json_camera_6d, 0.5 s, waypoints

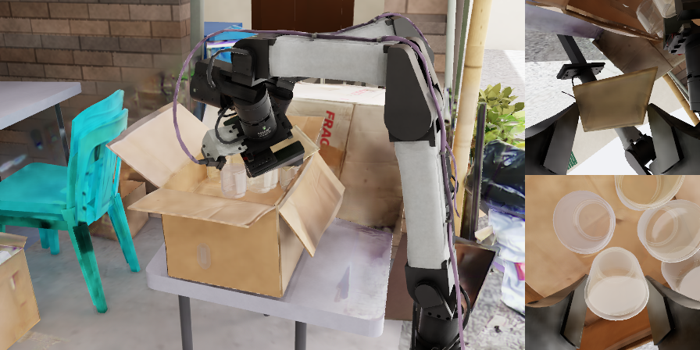R -6 -18 1269, -32 66 68, 78 -22 58, 59. L 43 -53 1045, 17 48 86, -42 -75 51, 76. Camera 693, -1 -92 -39
{"right": {"position": [-0.006, -0.018, 1.269], "rotation": [-0.535, -0.717, 0.447, 0.782, -0.220, 0.583], "gripper": 0.059}, "left": {"position": [0.043, -0.053, 1.045], "rotation": [-0.893, 0.445, -0.070, -0.415, -0.754, 0.509], "gripper": 0.076}}

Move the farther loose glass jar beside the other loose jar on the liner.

{"right": {"position": [-0.009, -0.004, 1.281], "rotation": [-0.564, -0.694, 0.448, 0.776, -0.260, 0.575], "gripper": 0.046}, "left": {"position": [0.043, -0.053, 1.045], "rotation": [-0.893, 0.444, -0.069, -0.415, -0.754, 0.509], "gripper": 0.070}}
